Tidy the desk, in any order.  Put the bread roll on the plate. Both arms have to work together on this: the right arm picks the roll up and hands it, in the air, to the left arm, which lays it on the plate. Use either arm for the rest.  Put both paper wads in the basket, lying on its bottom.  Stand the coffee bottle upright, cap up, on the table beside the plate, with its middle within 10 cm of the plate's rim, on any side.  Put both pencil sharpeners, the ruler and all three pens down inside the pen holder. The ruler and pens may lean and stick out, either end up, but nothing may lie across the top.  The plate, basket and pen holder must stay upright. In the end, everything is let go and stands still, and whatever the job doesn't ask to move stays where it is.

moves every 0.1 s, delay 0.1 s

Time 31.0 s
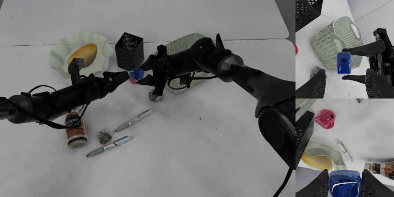C559 R492643357432569524490523403035 L480637353577527558549417473045

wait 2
L507502506
L512504510
L513505512
L510505507
L508505507
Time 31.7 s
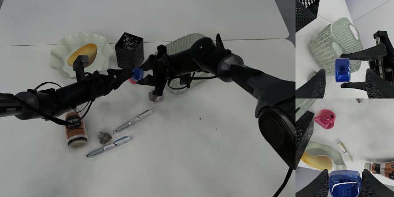C559 R492643357432569524490523403035 L483637356578526557548417471045

L507505507
L507505507
L507505506
L506505506
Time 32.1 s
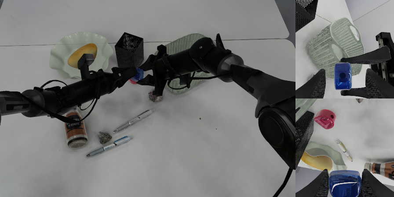C559 R492643357432569524490523403035 L485638358578526557548417471045

L506505506499499500500
L506505505
L504504503
L502502502
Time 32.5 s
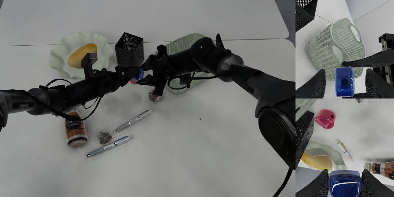C559 R492643357432569524490523403035 L487639359578525557548417471045

L501502501
hold
L501502501
hold
hold
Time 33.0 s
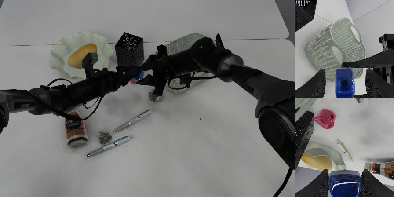C559 R492643357432569524490523403035 L488639360578526557548417471045

L500501500499499500465
L500500500499499500465
L500500500500500500480
L500500499500500500490
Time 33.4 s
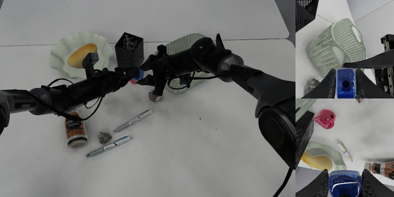C559 R492643357432569524490523403035 L488640360577526558549417472021

L500500499500500500490
L500500499500500500490
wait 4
R500500500500500500514
R500500500500500500514
R500500500500500500508
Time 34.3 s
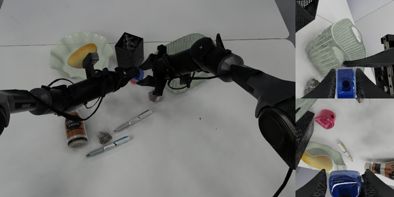C559 R492643358432569524490523403044 L488640360577526558549417472021

hold
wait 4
R510492496501499499500 L493494501503498505490
R520483493502498498500 L487489502507496511490
R522484491507493494500 L488485509510494516490
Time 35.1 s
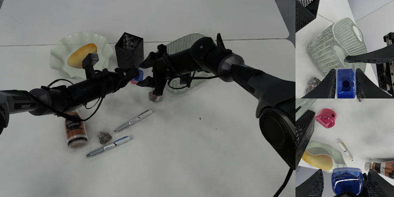C559 R492641357432569525490524403048 L487640360576528559552419472020

R522492491511489490500 L492483515512493519490
R518500491514485487500 L496482520511493521490
R516504491514484486500 L498479523511493522490
R515505492514483485500 L497476526510493522490
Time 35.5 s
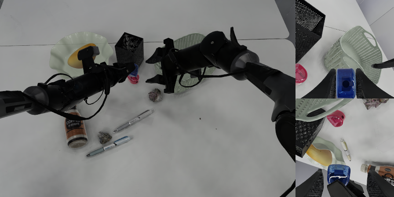C559 R498636356435571527502537407048 L484636364565536567570436467020

R515505493515484485500 L497476526509494523490
R515504493515483485500 L497475528507494523490
R515504492514483485500 L497473529505494524490
R515503494514483485500 L497474530502495524490
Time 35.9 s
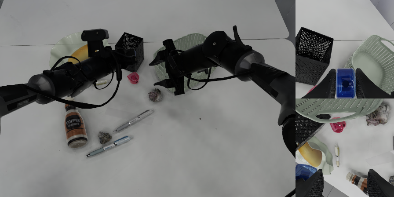C559 R503636355441576527525549417048 L483630373549545575586461467020

R515503495514483485500 L497478531499496524490
R514504495514483484500 L497494532494499524490
R514504495514483484500 L496507532490501524490
R514503495514483484500 L497517530487505521490
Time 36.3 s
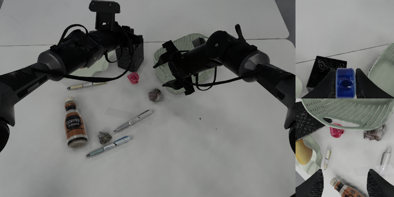C559 R507636354448580529546555431048 L482623384533556576594485470020

R513503495514482484500 L497522529486507518490
R513503495514482484500 L496521527488509514490
R513503495514481484500 L494519525490510511490
R513503495513481484500 L494512516494507506490
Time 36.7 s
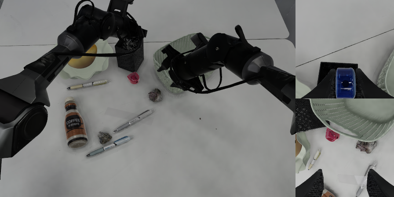C559 R511636353455583532567555450048 L484629393527572564593499463020

R513502495512481484500 L495506507497503503490
R513502495512481484500 L496501503
R513502495512481484500 L498497502
R513502495512481484500 L498497502
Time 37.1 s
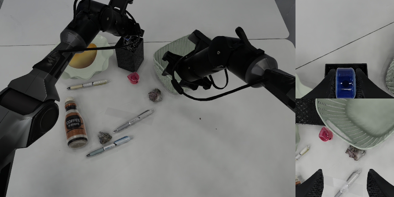C559 R515636351462586535583549472048 L482633396526576560591501458020

R513502496512481484500 L498497502
R513502496511481483500 L498497502
R512502496511481483500 L498497502
R512502496510480483500 L498498502
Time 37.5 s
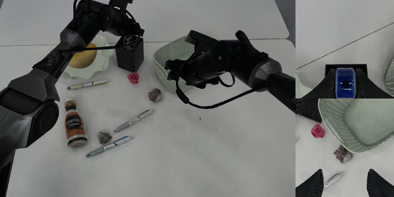C559 R519635350468587538593536495048 L482632396526576560591501458020

R513501496510480483500
R512501496509481484500
R511501496509483485500 L499502500
R508502496507486488500 L500502500
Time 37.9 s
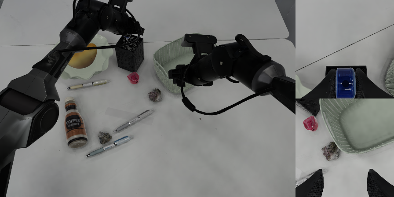C559 R523635350475588541597520517048 L482631396526575560591501458020

R508502496507486488500
R509502497506485487500
R508501497506486488500
R505501498504491492500
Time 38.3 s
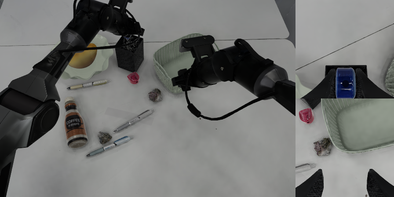C559 R526635349479588543595506532048 L482632396526576560591501459020

R503502498502495496500
R501502498501497498500
R501502498501498498500
R501502498
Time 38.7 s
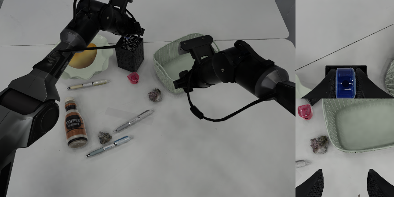C559 R526635349481588544593502537048 L482632396526575560591501459020

R501502498
R500502499
hold
hold
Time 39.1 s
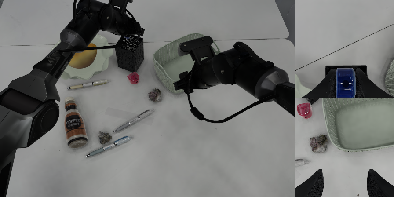C559 R527635348481588544593501538048 L482632396526575560591501459020

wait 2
L500503500
L500506500
L500509501499500500490
L500510501
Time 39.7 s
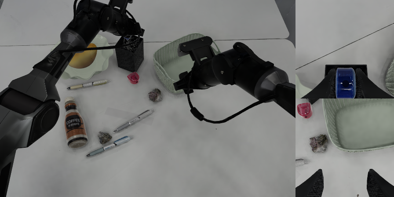C559 R527635348481588544593500538048 L482633396526576560591501459020

L501510502
L501510502499500500490
L501511502
L501511501
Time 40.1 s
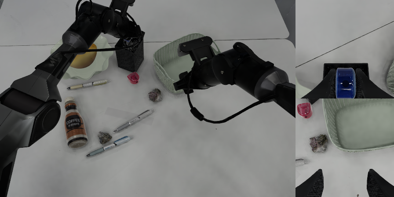C559 R527635348481588544593500538048 L482636396526577559591501459020

L501507501
L501507501500500500490
L501509502
L502511502499500501490
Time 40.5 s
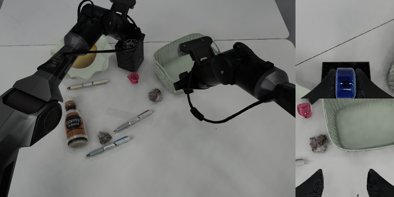C559 R527635348481588544593500538048 L482638396526577558591501459020

L502512502
L501511501
L500509501499500500490
L500509501
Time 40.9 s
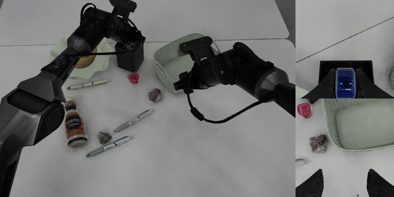C559 R527635348481588544593500538048 L482641397525578557591501459020

L501510501499500500490
L501508501
L501508502
L501508502500500500490
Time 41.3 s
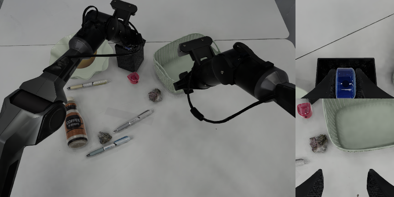C559 R527635348481588544593500538048 L482645397524579556591501459020

L501507502
L502507503500500500490
L502507503
L502508502
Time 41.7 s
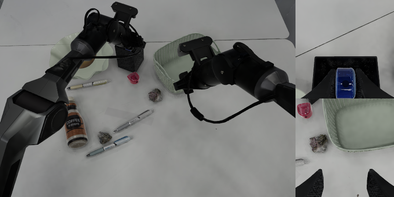C559 R527635348481588544593500538048 L482647397524580555591501459020

L501509501499500500490
L501509502
L501509502
L500505500
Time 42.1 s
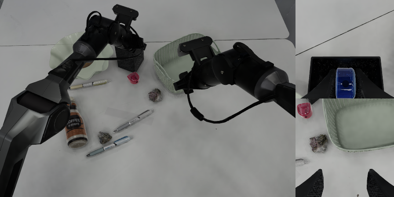C559 R527635348481588544593500538048 L483650397524581554591501459020

hold
hold
hold
hold
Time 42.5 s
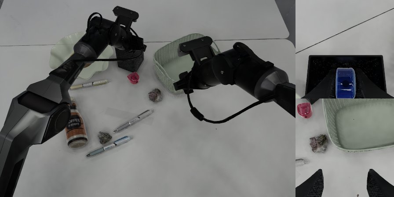C559 R527635348481588544593500538048 L483651397524581554591501459020

L501499500500501500514
hold
hold
L500502499499500501493
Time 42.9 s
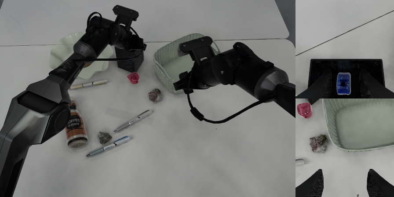C559 R527635348481588544593500538048 L483650398524580555591501459031

L500503499499500501493
L500503499
hold
hold
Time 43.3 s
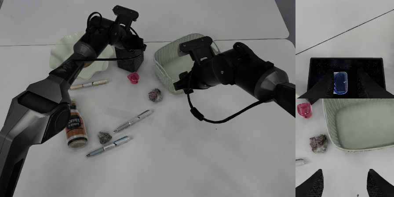C559 R527635348481588544593500538048 L483651397524581554591501459025

hold
hold
hold
hold
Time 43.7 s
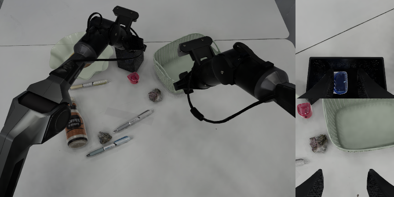C559 R527635348481588544593500538048 L483651397524581554591501459025

hold
R494510491495505500524 L498487496
R487520483489511499524 L496476493
R482528481486517498511 L492468487
R481532482485521496500 L488462483499499500500
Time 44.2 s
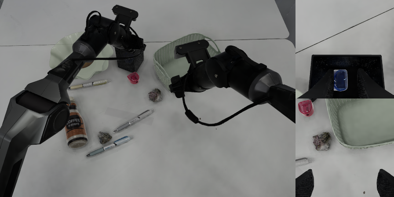C559 R523638345484590541595502532072 L482649396523581553591501459025

R480527495489522496500 L481467478
R481521506493522497500 L475474474500498500500
R485515510496518497500 L476483478
R487513511499517498500 L475484479503497499500
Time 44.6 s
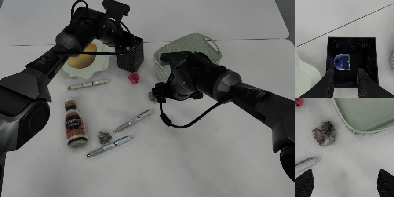C559 R516647344496594533600501510072 L476639388522583552592501460025

R486513513500517498500 L474485477504497498500
R486513513500517498500 L474485476505497498500
R487513513501516498500 L472483477507496498500
R488512512502516498500 L471483476508496497500
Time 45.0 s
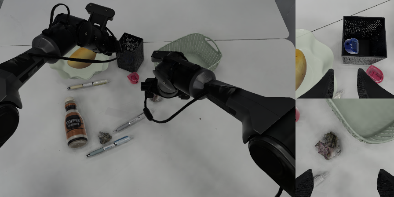C559 R511651348503594534600500492072 L467636380520582554593501463025

R489511511502516498500 L471484475508496497500
R493508508501512498500 L478486482507496497500
R495507507501511498500 L482487485506497497500
R496507506502509498500 L484489486506497497500
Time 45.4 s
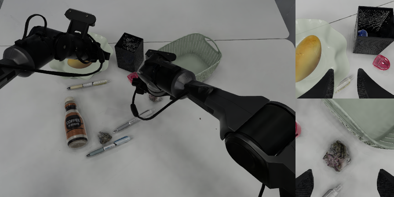C559 R506654352509593536597500478072 L458632373519578560594501467025

R496506505502509499500 L486490486506497498500
R497505504501508499500 L487490489506498498500
R499504504501506499500 L490491491505498498500
R500503503501505498500 L491492493504498498500
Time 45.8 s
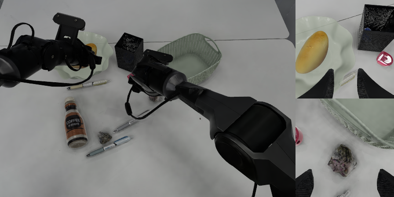C559 R504656354512592538595500470072 L453630368519575564595502470025

R500503503500505498500 L493493493504499498500
R500503502500505498500 L494494493504499498500
R500503502500504499500 L494494494504499498500
R501503502500504499500 L494493494503499498500
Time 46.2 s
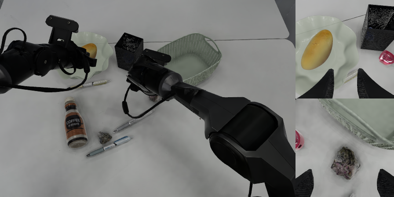C559 R503657355513591538594501466072 L450629366519573566596502471025

R501503501500503498500 L496494495503499499500
R502502500500502498500 L498495497
R503502500 L500496498
R503501500 L500496499
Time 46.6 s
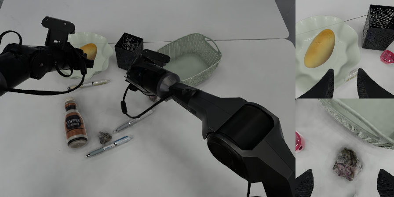C559 R502657355514591539593501464072 L449628365518572567596502472025

R503501500 L500496499
R503501500 L501496499
L501497499
L500498499
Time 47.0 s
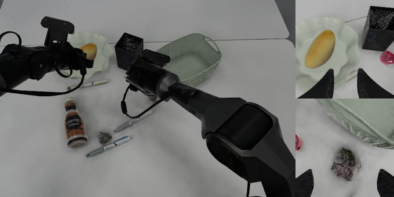C559 R503658355515591538593499464072 L449628365518571568596502472025

L500499500
hold
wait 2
R501510503
R501517505
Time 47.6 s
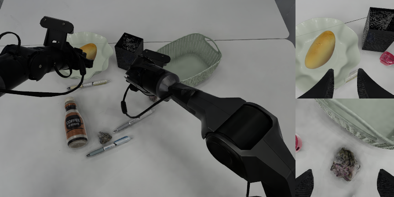C559 R503658355516591538593499463072 L449627365519571568596502472025

R501521506
R500515505
R500512505
R501511505
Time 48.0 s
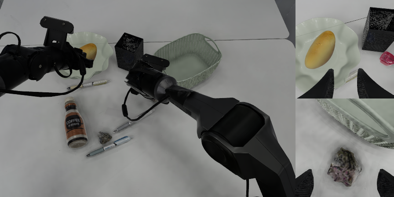C559 R503663356517591537593498463072 L449627365519571568596502472025

R501511504
R502512504
R502511503501500502500
R502511503
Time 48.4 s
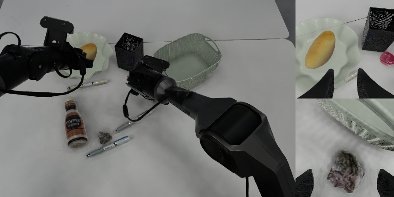C559 R503666357517591538593498463072 L449627365519571568596502472025

R502512503
R502510502
R502507501
R502505500
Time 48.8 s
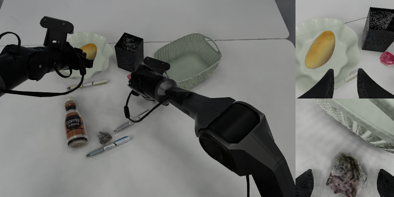C559 R503668358516591539593500463072 L449627365519571568596502472025

R502504499
R501504499
R501503500
R501502500
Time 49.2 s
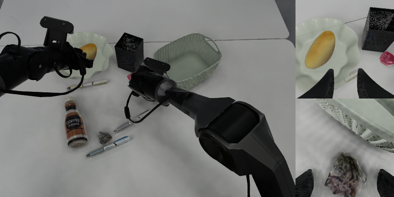C559 R504669358516591539593500463072 L449627365519571568596502472025

hold
hold
R500500500500500500460
R500499500500500500460
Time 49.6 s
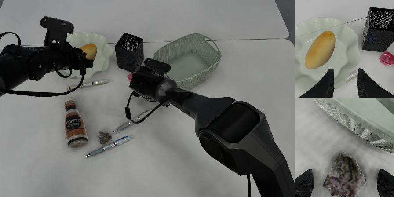C559 R504670358515591539593500463064 L449627365519571568596502472025

R500499500500500500460
R500499500500500500478
R500500500500500500479
R500500500500500500479
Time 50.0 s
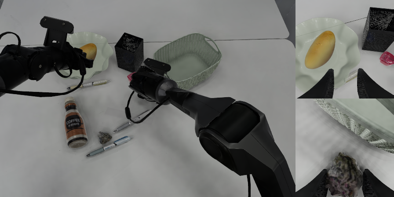C559 R504670358515591539593500463038 L449627365519571568596502472025

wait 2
R500499500500500500481
R500499500500500500481
R494478493500500499481
R489457487
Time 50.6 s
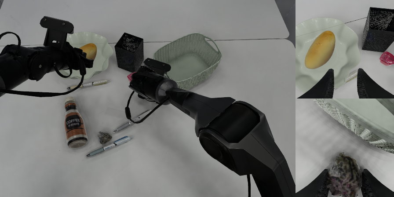C559 R504670358515591539593500463035 L449627365519571568596502472025

R488439485499498500490
R486429485499495501490
R494434495499488502490
R503442504498482501490
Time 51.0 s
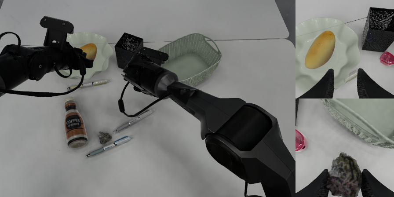C559 R501652355515591539594499466035 L449627365519571568596502472025

R511456515498478500490
R520466524498478499490
R524478529498479498490
R525487531499480497490
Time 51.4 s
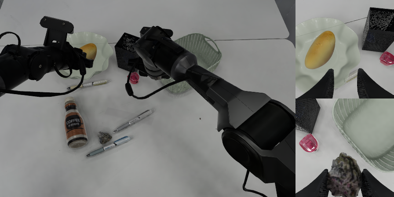C559 R505639361506592539599499488035 L449627365519571568596502472025

R519492525499483498490
R518498526499483498490
R519499528500482498490
R515499523500485498490
